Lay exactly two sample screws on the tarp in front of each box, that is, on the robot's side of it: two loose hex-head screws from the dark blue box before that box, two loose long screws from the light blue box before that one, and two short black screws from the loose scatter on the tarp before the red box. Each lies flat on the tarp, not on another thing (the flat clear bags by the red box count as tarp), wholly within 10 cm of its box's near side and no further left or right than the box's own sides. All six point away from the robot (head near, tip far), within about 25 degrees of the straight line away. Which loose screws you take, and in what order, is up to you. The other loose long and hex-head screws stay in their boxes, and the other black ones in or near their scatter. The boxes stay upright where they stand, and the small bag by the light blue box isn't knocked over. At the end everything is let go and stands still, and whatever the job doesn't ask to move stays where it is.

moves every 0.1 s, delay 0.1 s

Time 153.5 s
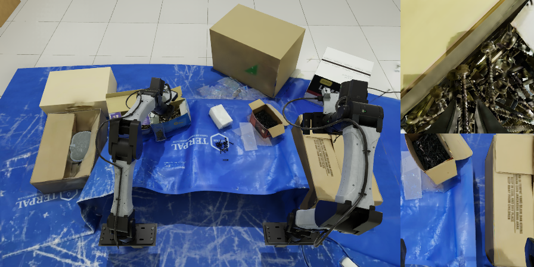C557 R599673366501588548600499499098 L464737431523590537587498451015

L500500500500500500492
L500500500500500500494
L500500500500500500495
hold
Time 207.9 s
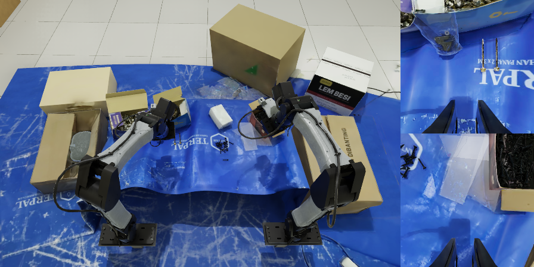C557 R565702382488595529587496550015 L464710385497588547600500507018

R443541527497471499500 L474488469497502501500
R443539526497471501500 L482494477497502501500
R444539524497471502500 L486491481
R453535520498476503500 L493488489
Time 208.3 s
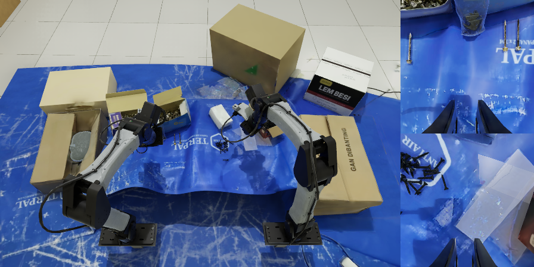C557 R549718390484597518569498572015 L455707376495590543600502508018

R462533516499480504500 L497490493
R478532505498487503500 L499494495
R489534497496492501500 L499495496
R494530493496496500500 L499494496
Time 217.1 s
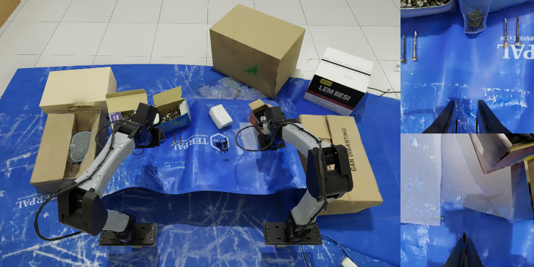C557 R572735381497597524599500513002 L453704374497589545600501506018

R506500502500503498500
R504500501
R503500501
R502500501
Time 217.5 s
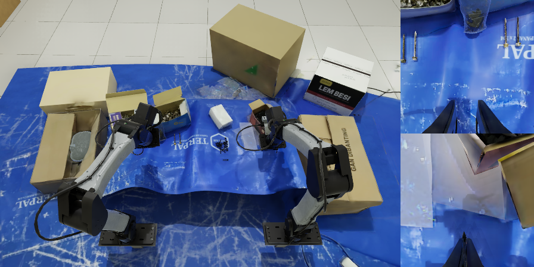C557 R573735382498597525599499511002 L453704374497589545600501506018

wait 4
R500502502
R500504504
R500505504
R499505504
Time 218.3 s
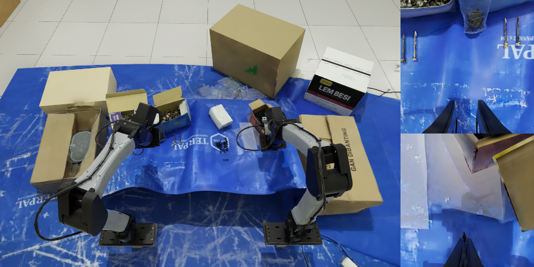C557 R574736382499597524599498510002 L453704374497589545600501506018

R499506504500500500500
R499506502
R499507501498500500500
R499506501
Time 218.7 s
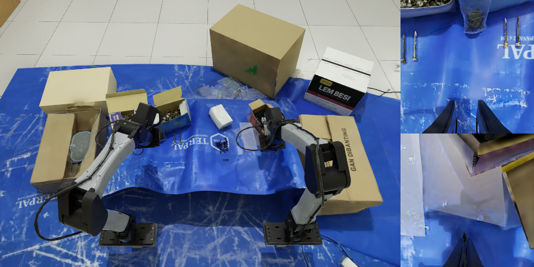C557 R574739382500598522600498510002 L453704374497589545600501506018

R499506501499499500500
R499506501499499500500
R499508500498499500500
R499509499
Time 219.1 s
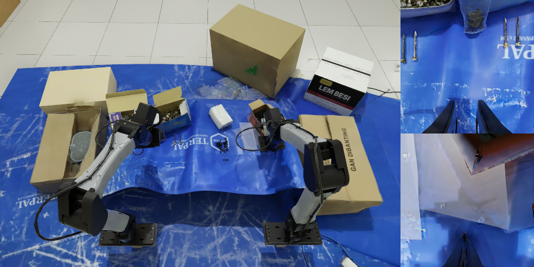C557 R574740382500598521600498510002 L453704374497589545600501506018

R500500500500500500500
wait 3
R500500500500500500513
R500500500500500500513
R500500500500500500508
hold
hold
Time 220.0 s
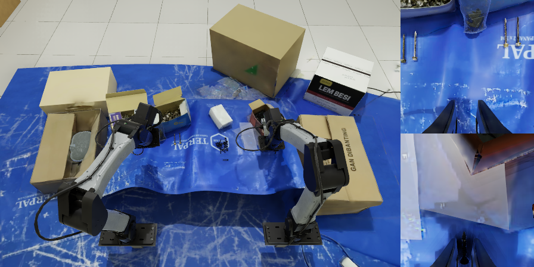C557 R574740382500598521600498510014 L453704374497589545600501506018

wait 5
R499481504506500501500
R498462507513500502500
R487450508510490501500
R477444507505479499500
R464458503499467497500
R453470500497459497500
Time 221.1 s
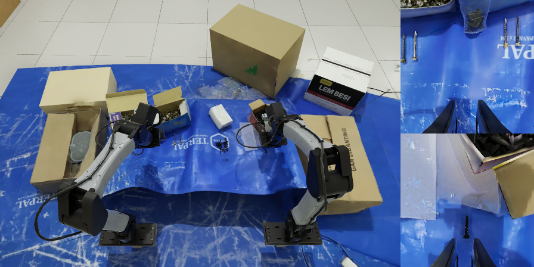C557 R571726382499597523598496521014 L453704374497589545600501506018

R449487493496454497500
R446494491497452499500
R445494490499450501500
R443493490500449502500
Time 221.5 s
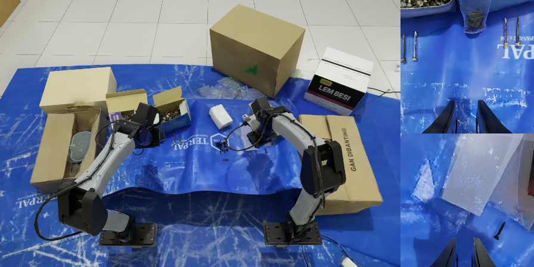C557 R559725380495599515582495557014 L453704374497589545600501506018

R443494488500449503500
R443494487500449504500
R443494487501449505500
R443494487502449507500
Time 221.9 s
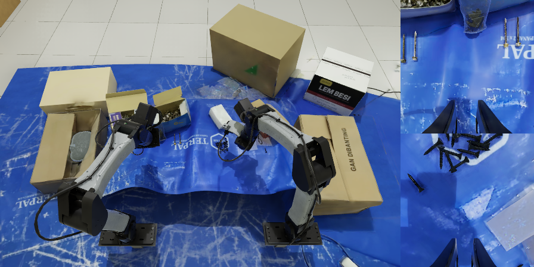C557 R545725377489599509546497589014 L453704374497589545600501506018

R452503485501456507500
R461512484500463506500
R475519485498475504500
R485524487497485503500
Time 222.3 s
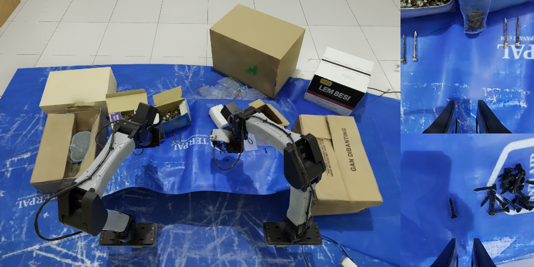C557 R533728375484599504508498600014 L453704374497589545600501506018

R492525487496491502500
R493523488496494501500
R492514490497495502500
R492507490498495502500
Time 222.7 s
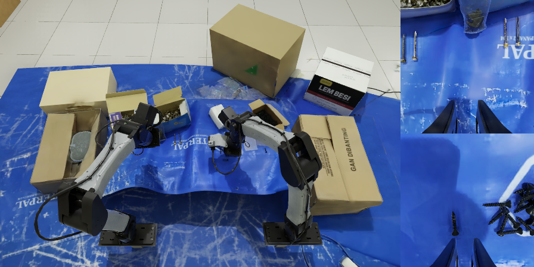C557 R532735374483599501502499600014 L453704374497589545600501506018

R492503490498495503500
R492503491498495503500
R492502491498496503500
R492501491498496503500
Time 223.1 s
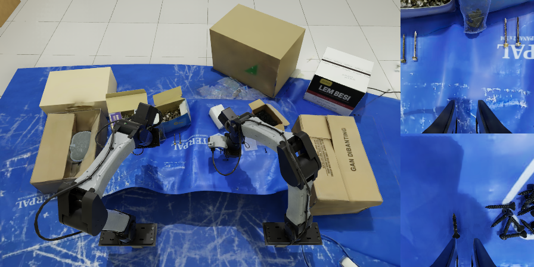C557 R532736374483599501501499600014 L453704374497589545600501506018

R492501491498496502500
R492501491498496502500
R492501492498496503500
R492501492498496502500
R492501492498496502500
R492501492498496503500
R492501492498496502500
R492501491498496502500
R492501492498496503500
R492501492498496502500
R492501492498496502500
R492501492498496503500
R492501492498496503500
R492501492498496502500
R492501492498496502500
R492501492498496502500
R492501492498496502500
R492501492498496502500
R494501493498497502500
R496501495499498502500
R499501497
